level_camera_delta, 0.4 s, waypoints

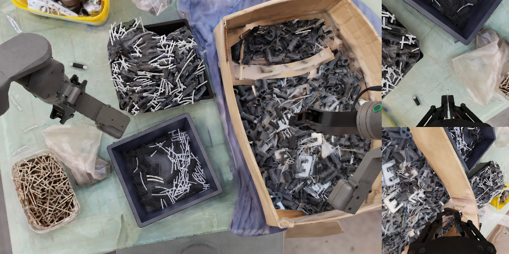R 186 880 141, -56 82 13, -80 -58 18, 19. L -215 970 188, 5 100 -3, -48 0 -88, 2. Camera 1059, 0 99 15, 100 0 0

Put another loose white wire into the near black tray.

R500500500500500500501 L622507397493527491498
